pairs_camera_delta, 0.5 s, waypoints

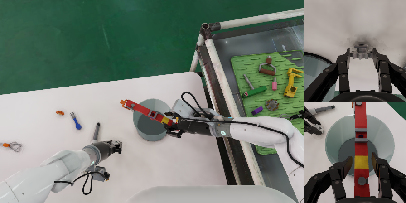R 53 67 926, -63 -3 77, 46 -82 35, 36. L -154 178 1028, 20 0 98, -97 -12 20, 40. Camera 1037, 0 -40 -92

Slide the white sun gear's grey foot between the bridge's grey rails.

R: rotation rx=+0.0 ry=+0.0 rz=+0.1 grip=+1 | L: position x=+0 y=-1 z=-1 rotation rx=-0.1 ry=-0.4 rz=+0.0 grip=-40
